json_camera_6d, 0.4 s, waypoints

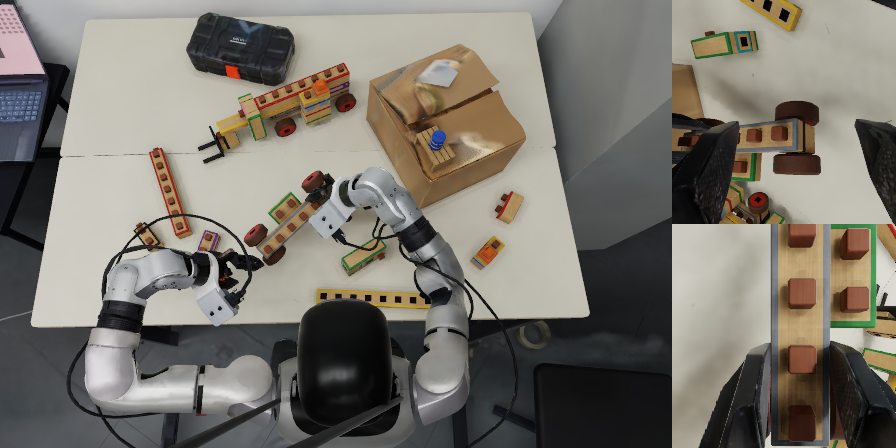R -42 -38 952, -62 16 77, -63 -69 -36, 31. L -164 91 869, 54 15 83, -77 49 41, 66. Camera 1034, -1 -32 -95
{"right": {"position": [-0.042, -0.038, 0.952], "rotation": [-0.471, 0.710, -0.523, -0.630, -0.686, -0.364], "gripper": 0.031}, "left": {"position": [-0.164, 0.091, 0.869], "rotation": [0.344, 0.858, -0.382, -0.768, 0.491, 0.411], "gripper": 0.066}}

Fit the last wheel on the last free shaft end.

{"right": {"position": [-0.066, -0.006, 0.982], "rotation": [-0.712, 0.352, -0.607, -0.513, -0.852, 0.108], "gripper": 0.000}, "left": {"position": [-0.165, 0.091, 0.869], "rotation": [0.347, 0.856, -0.382, -0.765, 0.495, 0.412], "gripper": 0.067}}
